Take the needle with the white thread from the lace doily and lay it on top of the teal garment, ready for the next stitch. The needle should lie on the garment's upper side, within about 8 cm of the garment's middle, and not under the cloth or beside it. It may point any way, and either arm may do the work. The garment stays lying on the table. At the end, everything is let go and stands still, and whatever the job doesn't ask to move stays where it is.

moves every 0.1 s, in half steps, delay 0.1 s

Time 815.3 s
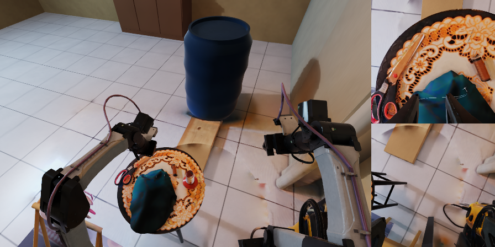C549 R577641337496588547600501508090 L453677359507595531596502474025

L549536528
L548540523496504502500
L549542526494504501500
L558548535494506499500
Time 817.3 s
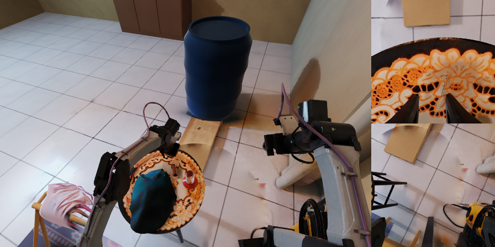C549 R577641337496588547600501508090 L474705372509597524592501462025

L509514495
L509512495
L507512495
L507512493
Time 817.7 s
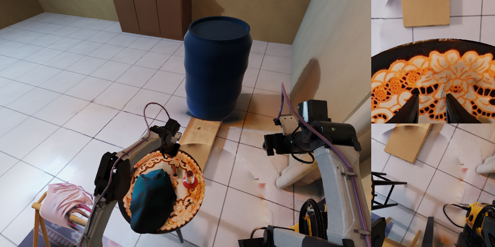C549 R577641337496588547600501508090 L475706372509597524592501461025

L505512494
L503508494
L500504496
hold
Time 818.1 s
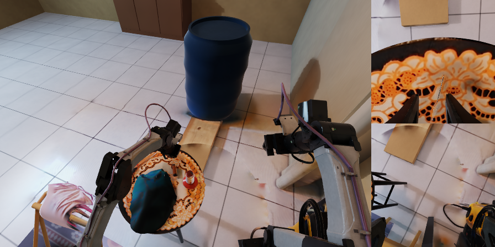C549 R577641337496588547600501508090 L476707372510597523592500460025

hold
hold
L501512490
L504522484
L506530481498500502500
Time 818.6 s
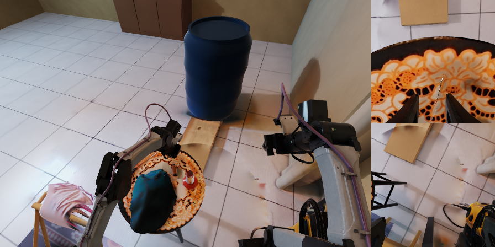C549 R577641337496588547600501508090 L476708371510597522592500460025

L506522485
L504514496
L500518500
L496522500
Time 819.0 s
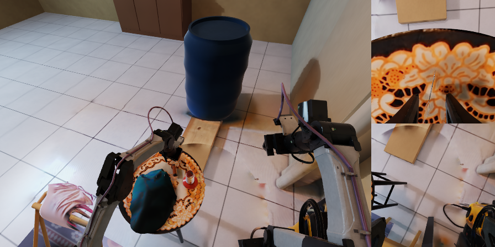C549 R577641337496588547600501508090 L477711369510597521591500458025

L494524497
L494524499
L494528497
L494530497
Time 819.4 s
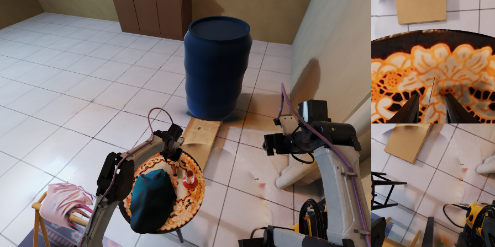C549 R577641337496588547600501508090 L477712369510597522591500458025

L492526497
L492522495
L492518495
L492516497
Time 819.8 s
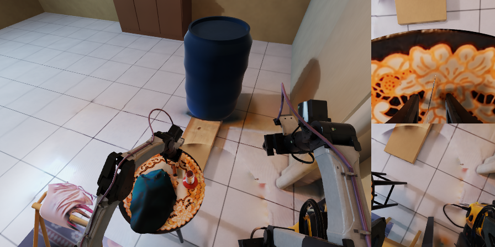C549 R577641337496588547600501508090 L477714369510597522591500458025

L492514497
L492514497
L492512495
L494512495
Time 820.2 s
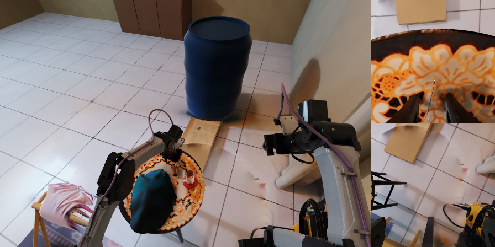C549 R577641337496588547600501508090 L477714369510597522591500459025

L494510495
L494508495
L494508495498498502475
L494508495498498502475
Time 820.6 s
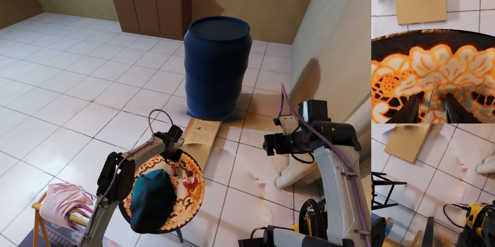C549 R577641337496588547600501508090 L477714370510597523591500459010

L493508493496498502490
L493508491
L495506491
L495506491
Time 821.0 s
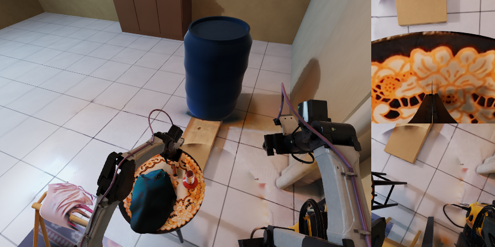C549 R577641337496588547600501508090 L477714370510597523591500460000

L498498496
L500490502
L503474508
L505460513
L505430511
L505404507
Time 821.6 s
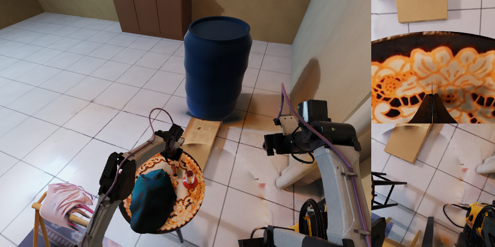C549 R577641337496588547600501508090 L478712370509598520591500460000

L504418504
L502440500
L498464498
L500468500
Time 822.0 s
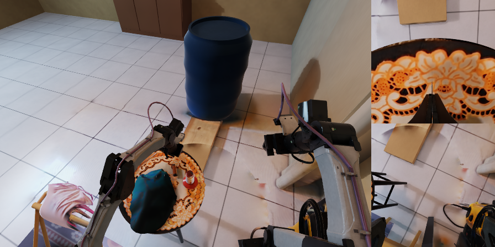C549 R577641337496588547600501508090 L478706370508598519592500460000

L503466506506500497500
L505464509506500497500
L505466511506500497500
L505466511506500497500
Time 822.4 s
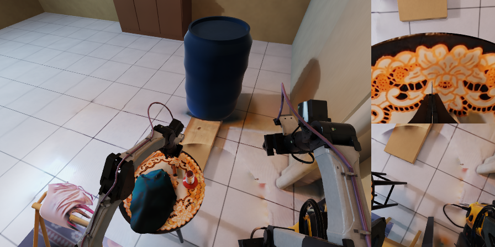C549 R577641337496588547600501508090 L477706370508598519592500460000

L505472509506500497500
L502482502
L502484502
L500486502
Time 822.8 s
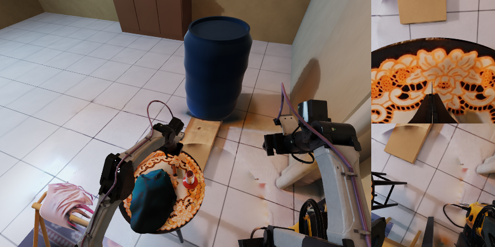C549 R577641337496588547600501508090 L478703371509597521592500460000

L500492500
hold
hold
L498504498
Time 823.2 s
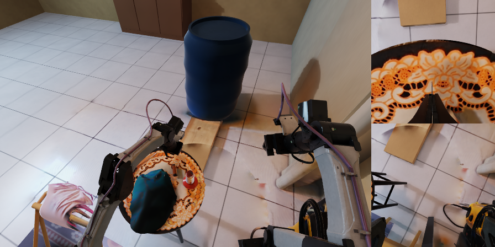C549 R577641337496588547600501508090 L478701371510597522592500460000

L498506498
L498506498
L500506498
L500506498
L500506498
L498506498
L498506498
L498506498
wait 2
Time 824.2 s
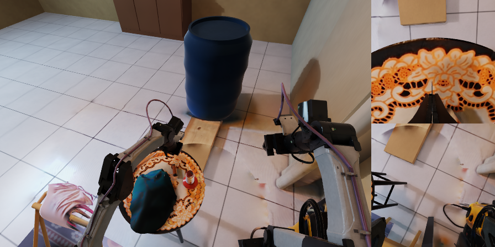C549 R577641337496588547600501508090 L478702371509597521592500460000

hold
L494486485
L487470472
L477456451
L474440445506500497500
L472438441509500495500
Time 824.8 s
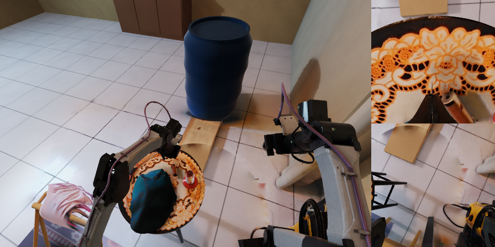C549 R577641337496588547600501508090 L473700362507598517592501460000

L476450441511500493500
L478468441509500495500
L477482437507500495500
L477492437507500495500
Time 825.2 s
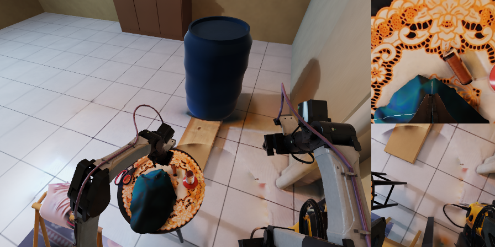C549 R577641337496588547600501508090 L467693349507598518592500460000

L475496437509500495500
L477496439509500495500
L480506441509500495500
L480514445509500495500
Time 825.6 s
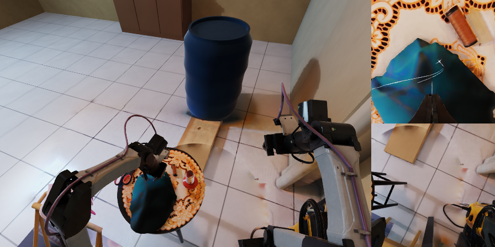C549 R577641337496588547600501508090 L460694336508598518592500460000

L481522452508500497500
L489516471508500497500
L498518486508500497500
L500520496508500497500
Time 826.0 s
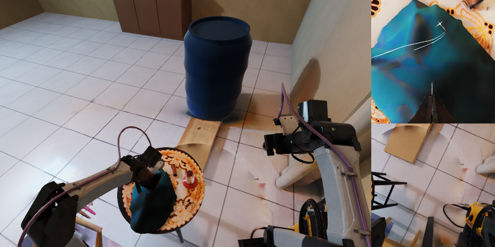C549 R577641337496588547600501508090 L456698327508598518591500460000

L498526496508500497500
L498522496506500499500
L502514502508500497500
L507510509508500497500
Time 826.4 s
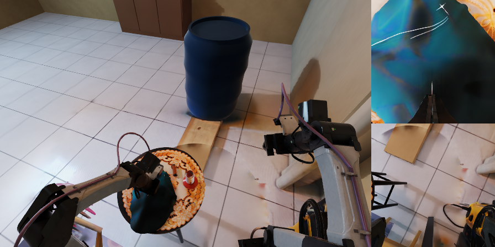C549 R577641337496588547600501508090 L455702324509598518591499460000

L507510511508500497500
L507512513506500499500
L507512511
L507514511
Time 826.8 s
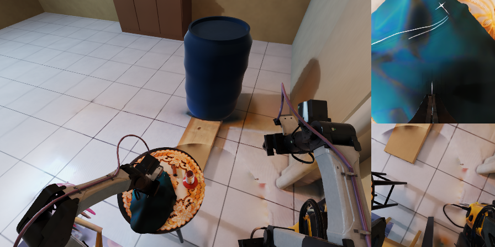C549 R577641337496588547600501508090 L455703324510597520591499460000

L503518506
L502518504
L502516504
L501514506
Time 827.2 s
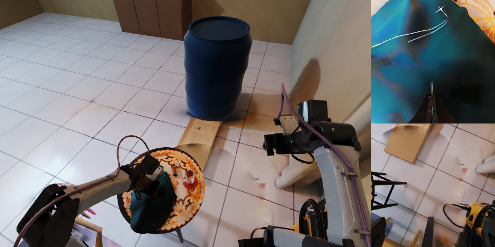C549 R577641337496588547600501508090 L455704325511597521591499460000

L504512504
L502514504
L502514504
L500512504
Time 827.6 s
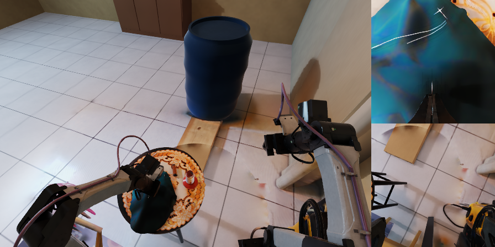C549 R577641337496588547600501508090 L456704325511597522591499460000

L500510502
L500504502
hold
hold
